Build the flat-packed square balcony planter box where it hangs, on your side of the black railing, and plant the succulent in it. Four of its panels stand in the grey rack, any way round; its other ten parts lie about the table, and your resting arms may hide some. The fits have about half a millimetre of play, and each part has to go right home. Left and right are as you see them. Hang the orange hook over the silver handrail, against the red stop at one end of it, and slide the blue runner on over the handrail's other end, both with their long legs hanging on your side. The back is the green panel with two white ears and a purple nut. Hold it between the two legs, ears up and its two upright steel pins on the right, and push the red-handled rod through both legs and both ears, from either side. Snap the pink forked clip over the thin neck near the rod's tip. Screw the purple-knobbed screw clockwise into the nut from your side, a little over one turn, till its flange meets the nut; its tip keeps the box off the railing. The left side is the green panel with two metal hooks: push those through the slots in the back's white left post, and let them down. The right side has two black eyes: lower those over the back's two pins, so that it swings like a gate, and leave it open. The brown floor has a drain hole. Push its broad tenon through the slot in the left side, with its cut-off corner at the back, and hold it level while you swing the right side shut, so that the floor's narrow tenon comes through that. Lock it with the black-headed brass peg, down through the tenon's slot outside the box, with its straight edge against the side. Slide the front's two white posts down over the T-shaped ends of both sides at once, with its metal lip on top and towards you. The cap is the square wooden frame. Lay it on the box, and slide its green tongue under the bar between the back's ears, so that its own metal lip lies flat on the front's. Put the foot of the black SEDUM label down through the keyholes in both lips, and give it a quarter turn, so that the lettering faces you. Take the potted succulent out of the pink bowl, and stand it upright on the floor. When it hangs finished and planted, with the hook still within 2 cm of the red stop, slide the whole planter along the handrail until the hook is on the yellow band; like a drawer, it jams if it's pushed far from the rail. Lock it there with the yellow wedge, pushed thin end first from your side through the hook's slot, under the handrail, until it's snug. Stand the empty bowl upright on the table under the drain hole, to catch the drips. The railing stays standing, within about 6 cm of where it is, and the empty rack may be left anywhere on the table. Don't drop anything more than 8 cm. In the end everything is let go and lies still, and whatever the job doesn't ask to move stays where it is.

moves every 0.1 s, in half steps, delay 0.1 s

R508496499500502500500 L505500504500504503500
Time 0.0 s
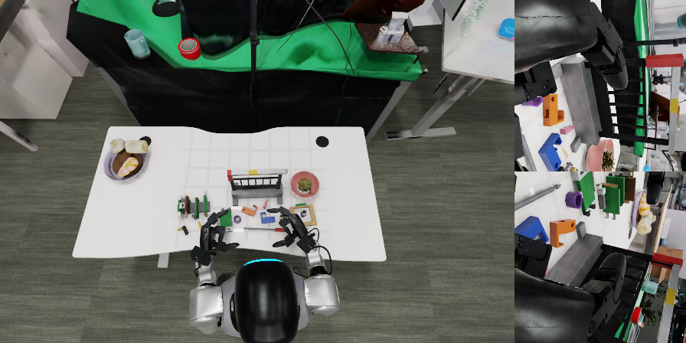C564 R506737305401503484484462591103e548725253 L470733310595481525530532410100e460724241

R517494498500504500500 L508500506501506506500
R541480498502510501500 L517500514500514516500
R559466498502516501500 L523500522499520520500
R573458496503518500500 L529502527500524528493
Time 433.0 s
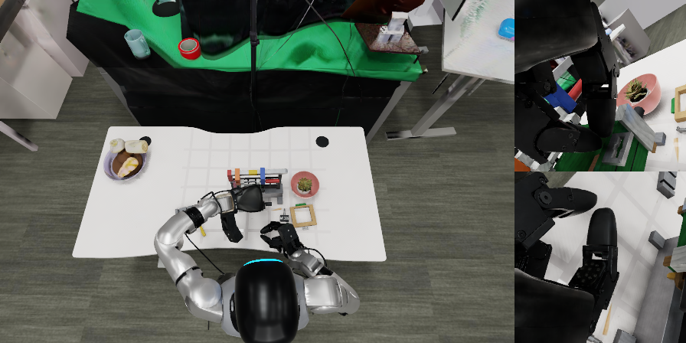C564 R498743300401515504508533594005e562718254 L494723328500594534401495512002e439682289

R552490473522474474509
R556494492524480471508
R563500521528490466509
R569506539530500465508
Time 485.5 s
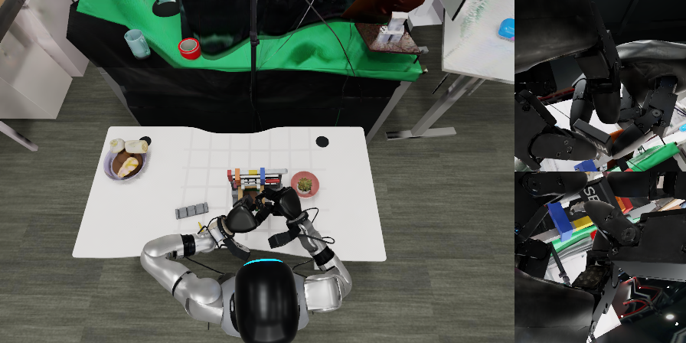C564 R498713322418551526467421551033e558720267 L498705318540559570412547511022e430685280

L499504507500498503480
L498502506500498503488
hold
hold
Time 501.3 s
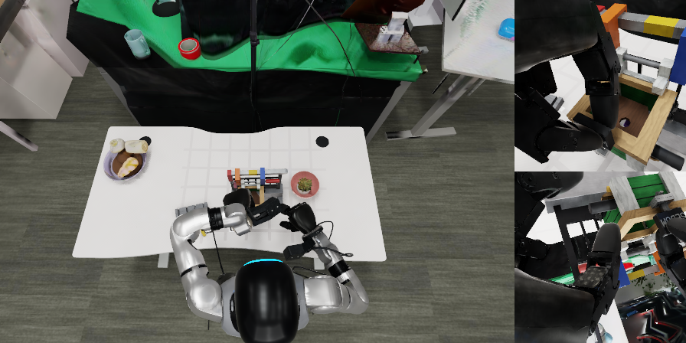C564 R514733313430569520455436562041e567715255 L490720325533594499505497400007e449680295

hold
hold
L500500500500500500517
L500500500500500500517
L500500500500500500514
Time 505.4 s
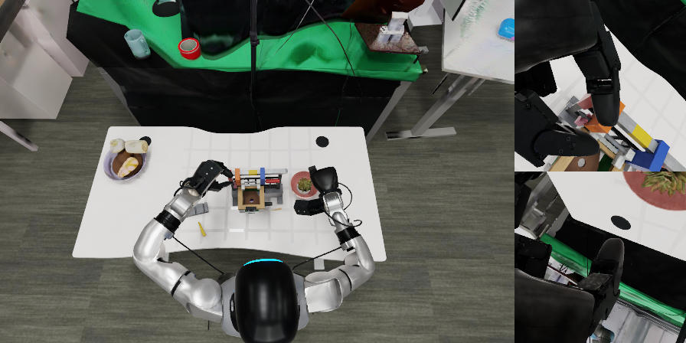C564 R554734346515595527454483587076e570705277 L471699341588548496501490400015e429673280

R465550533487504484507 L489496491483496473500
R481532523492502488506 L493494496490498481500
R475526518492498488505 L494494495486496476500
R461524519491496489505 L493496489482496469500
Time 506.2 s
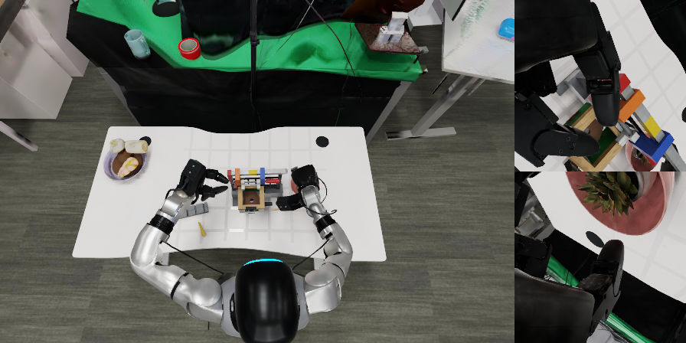C564 R542747351525596514452500588079e557708287 L467703337597522493500470405015e427676277

R498490512503500497505 L498492483483494455500
R504486511504500498505 L496492483486492454500
R503486513 L496490483489492454500
R503484513 L490492484490490453500
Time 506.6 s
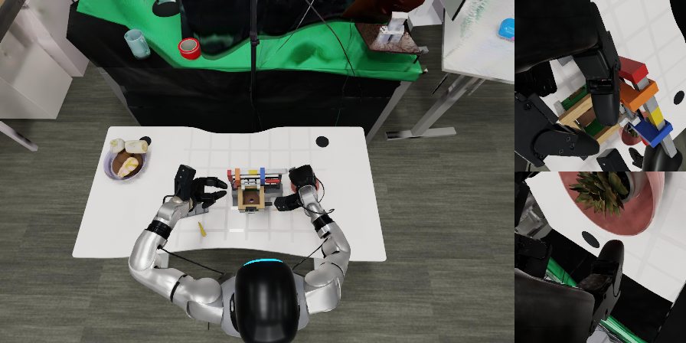C564 R541748351526596513451501587079e556708288 L467706334600498496496459409015e426680273

R503484513 L489494483493490452500e490536471
R501488508 L483502483496486452500e493544465
R503492505 L480504483500482453500
R502494504 L479518482503480456500
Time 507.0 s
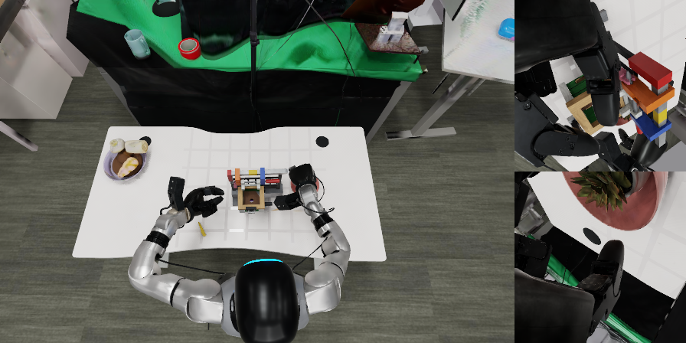C564 R541747352526595515451500587080e556708289 L464710329596473506492453412015e424686268

R502496504 L478534479503478459500
R502496501 L492550478503482466500
L501558477503486474500e519566471
L509560476503490481500e523566475
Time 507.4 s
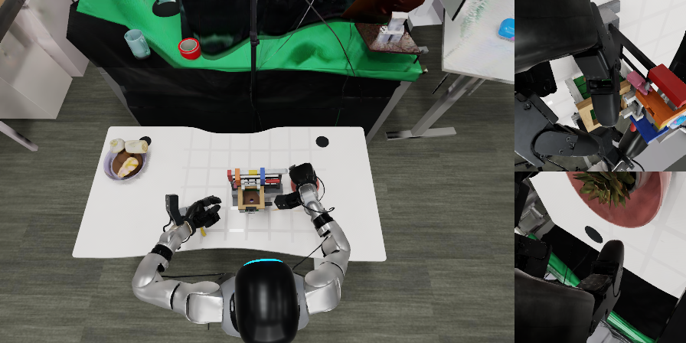C564 R541746353527595515451500587080e556708289 L462719324586452516492455411015e425694262

L506542484503494490500
L509526486505498494500
L516526484504502495500
L519530480499504494500
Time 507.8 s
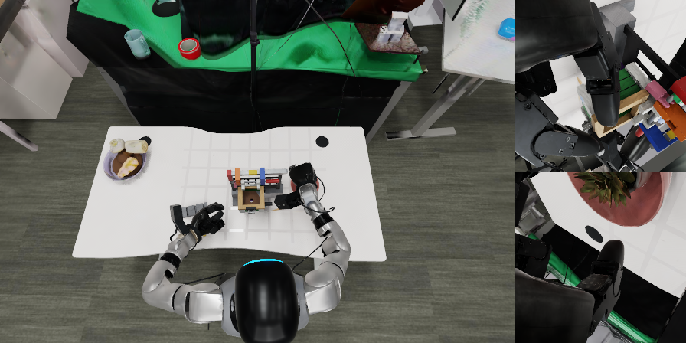C564 R541746353527595515451500587080e556708289 L464727322582446519492457410015e428703259

L518528481
L515524482498504496500
L516518484
L510514488
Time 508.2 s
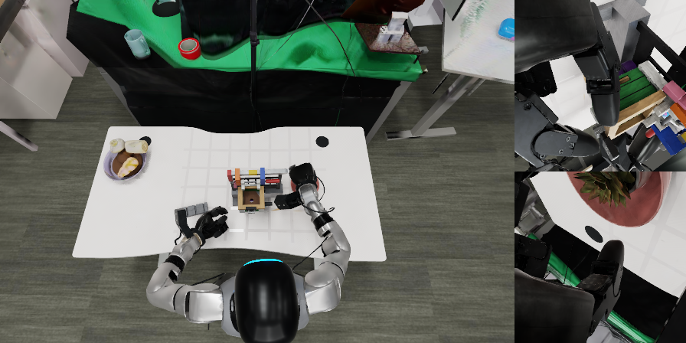C564 R541746352527595515451500587080e556708289 L467731319582445517490457410016e430705259

L510512488
L512512486498502496500
L516514484
L514514486498504496500
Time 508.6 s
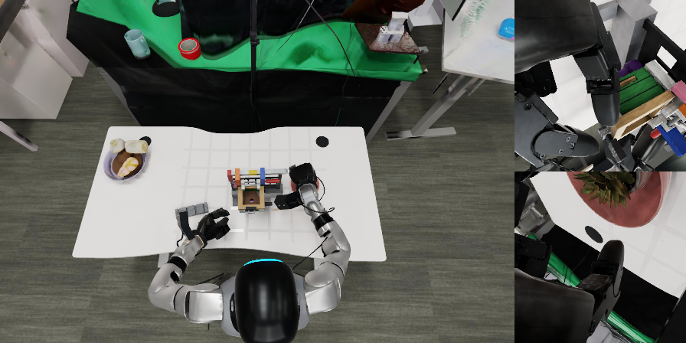C564 R541746352527595515451500587080e556708289 L468733318582445517489457410016e431707259

L512510489
L508506491
L505502494
L505502494
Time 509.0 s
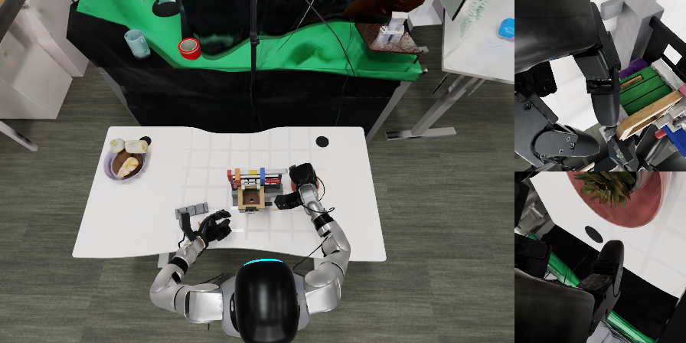C564 R541746352527595515451500587080e556708289 L469734317581444516488457410016e431708258

L505502494e504508493
L505502494
L504500495
hold
hold
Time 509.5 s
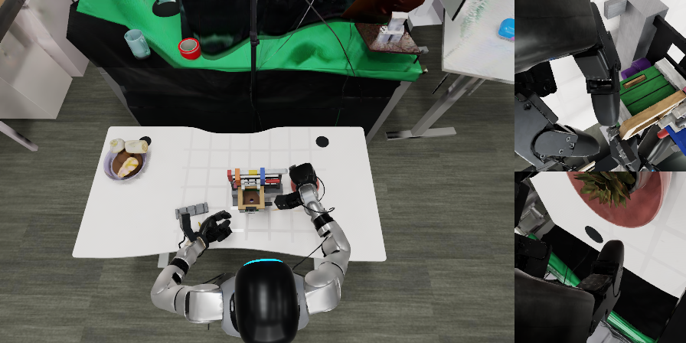C564 R541746352527595515451500587080e556708289 L469735317581444516488457411016e432708258

hold
hold
hold
hold
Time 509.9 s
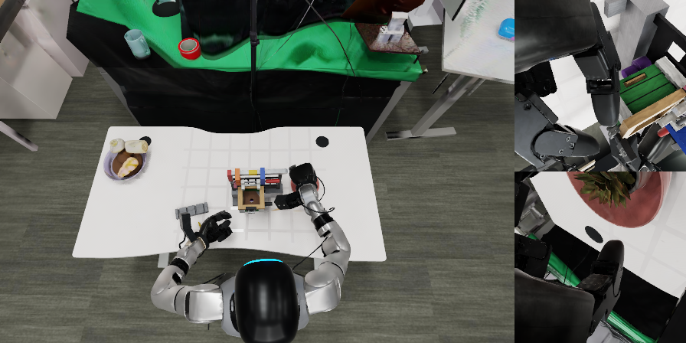C564 R541746352527595515451500587080e556708289 L469734317581444516487457411016e432708258

hold
R503510503
R506518502
R510532503500500497496
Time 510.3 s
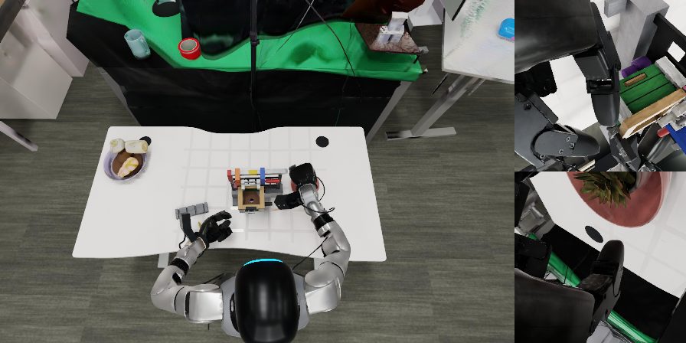C564 R541747353527595516451499587080e556708289 L469734317581443516487457411016e432708257

R510538503
R509538502
R507530504
R502516504501498498460
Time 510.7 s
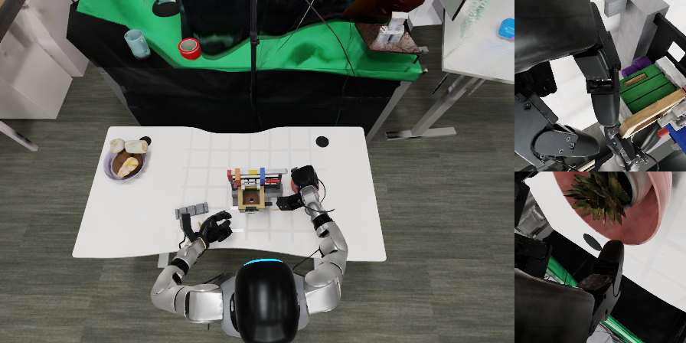C564 R544753353528595515452500588080e554709289 L470734317581443516487457411016e432708257

R497506503501498498460
R496500502500498500460
R494500501500498500471
R494500501500498500482
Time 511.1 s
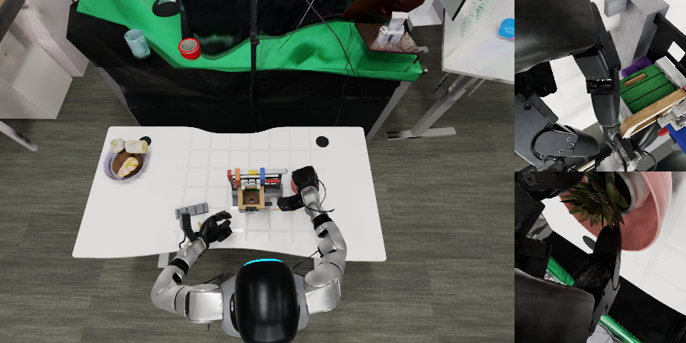C564 R544754353528595516452500588043e554709289 L470734317581443516487457411016e432708257

R494500501500498500485
R494500501500498500485
R496500502500498500485
hold
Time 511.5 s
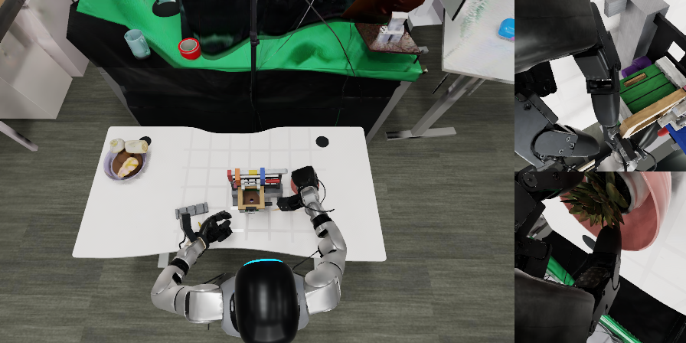C564 R544754353528595516451500587042e554709289 L470734317581443516487457411016e432708257

hold
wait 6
R500492500
R500482500
R500470500
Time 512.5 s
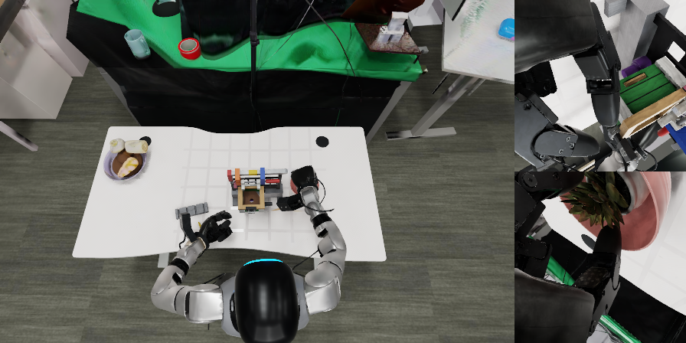C564 R544753353528595516451500587042e554709289 L470734317581443516487457411016e432708257

R503464500
R503452500
R503442500
R503430500
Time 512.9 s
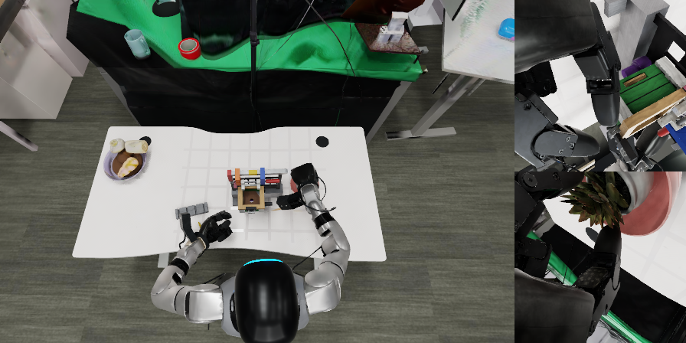C564 R543747353529594516450501586042e556707289 L470734317581443516487457411016e432708257

R502422501
R509432505
R519450505
R517472504
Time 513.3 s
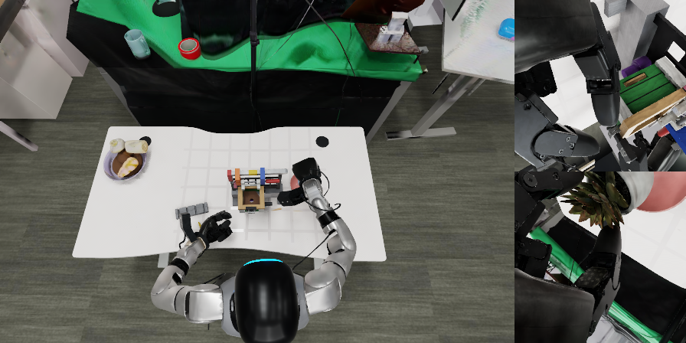C564 R544737353529594516450501587042e560704289 L470734317581443516487457411016e432708257

R510484503
R503488503
R505490504
R505490504
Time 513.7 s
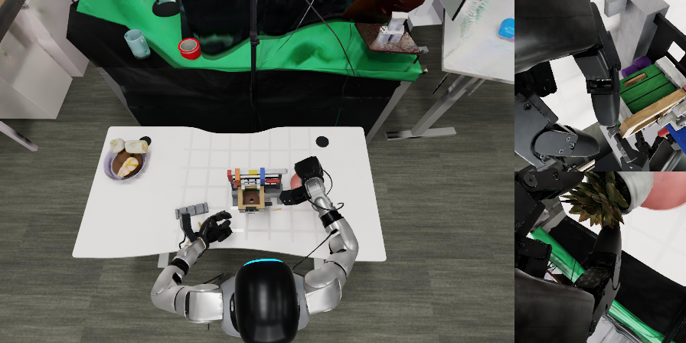C564 R545735353529595515450501587042e561703289 L470734317581443516487457411016e432708257

R505490504
R503492503
R503494503
R502496501
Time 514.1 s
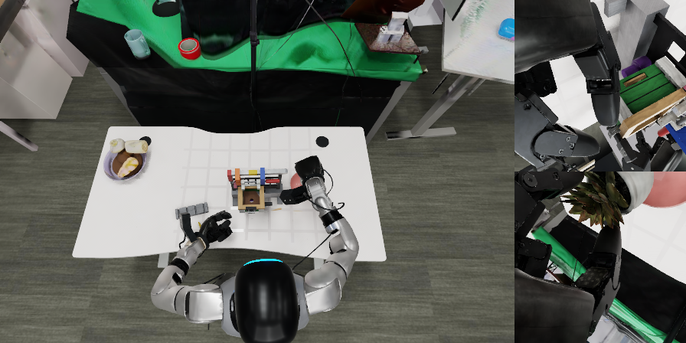C564 R546735353528595516450500587042e561703289 L470734317581443516487457411016e432708257

hold
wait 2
R502492501502498501490 L500502500498500499500
R499482504503496500490 L498504499495500496500
R495458509508490499490 L500508497491502492500
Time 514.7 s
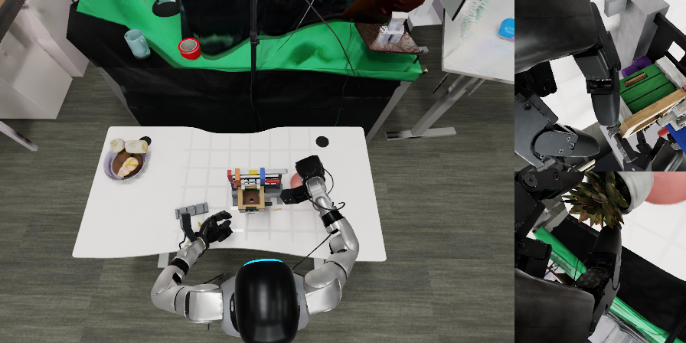C564 R546733354528594517451499587042e561702289 L470734316581443516487457411016e432709257

R489440509513484497490 L498510499485500490500
R488426508517480496490 L500508500486500491500
R484422507518478494490 L503504500490498494500
R482424506515478494490 L503504500494498495500
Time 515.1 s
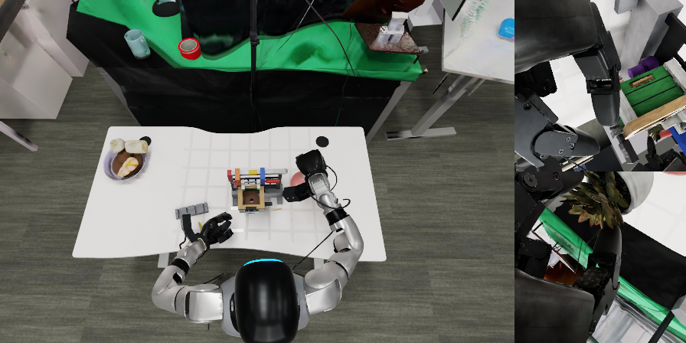C564 R545723356529592527444494582042e564699290 L470736316578441519484452414016e432709257

R477426499515478494490
R474426494515476494490
R475430492515478494490
R469430487515476494490
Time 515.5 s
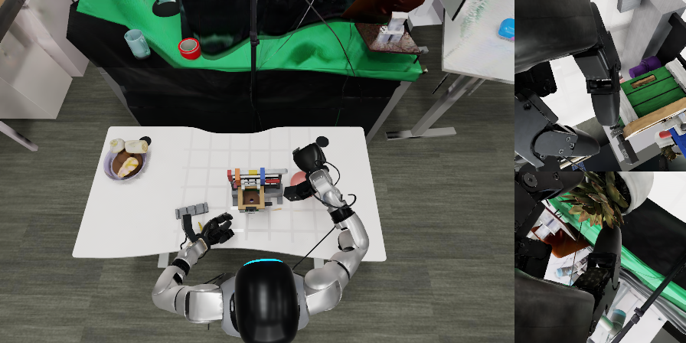C564 R542710357528587540433488573042e566694291 L470736316577440520484451414016e432709257

R464432483516474493490
R466442485515476494490
R459448481514474496490
R450450476514472496490
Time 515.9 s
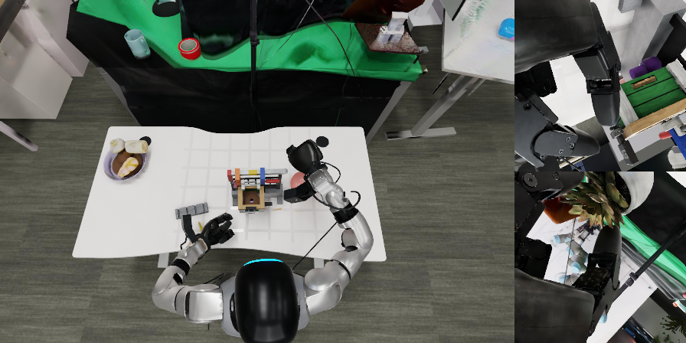C564 R537698355525582552422485561042e567690291 L470736316577440520484451415016e432709257

R455458478513476497490
R451466475510474498490
R443470471510472498490
R448474475508474499490
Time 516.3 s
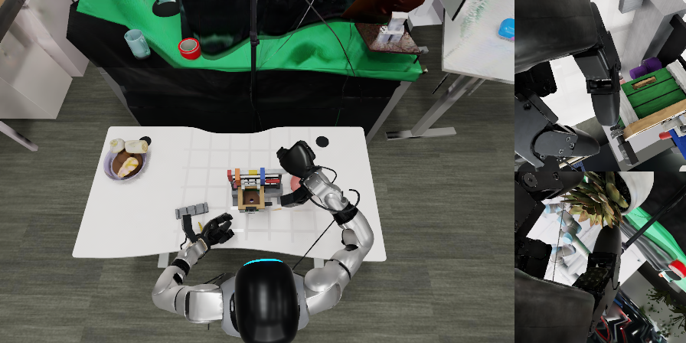C564 R529691352518577561413483547042e567688292 L470736316577440521484450415016e432709257

R442482473507472501490
R438488469504470501490
R442492470503472503490
R440500468499470502490
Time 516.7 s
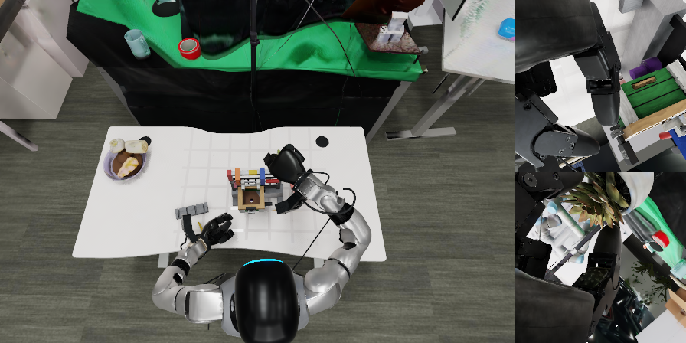C564 R519687348507573568407481531042e565687294 L470736316577440521484450415016e432709257

R436508465497468500490
R445508469497472500490
R446516468493470499490
R443524465488466498490
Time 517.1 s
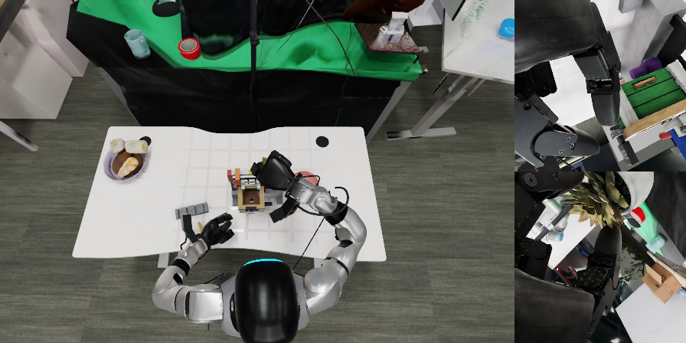C564 R509687343495573568403481514042e562688296 L470736316577440521484450415016e432709257

R455522473488474498490
R465532476483478496490
R466540475477476494490
R466556475468474489490
